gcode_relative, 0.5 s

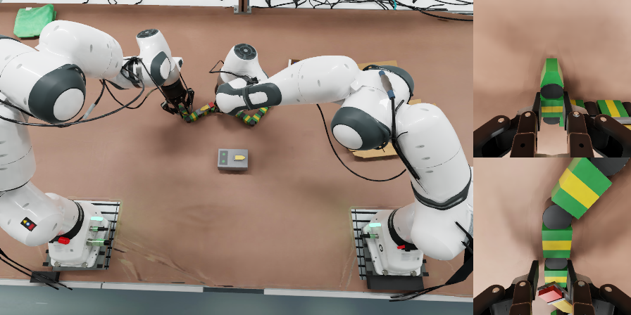R 469 85 20, 1 31 -95, -100 3 0, 34. L 437 211 22, -26 -18 -95, 56 -83 1, 25. Camera -142 -15 1094, 35 1 -94, 2 -100 -1

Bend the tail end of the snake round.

T1 G91 G1 X0.1 Y0.0 Z0.2 A0.0 B0.0 C0.0 S33.9
T2 G91 G1 X0.1 Y-0.3 Z-0.3 A0.0 B0.0 C0.0 S0.3
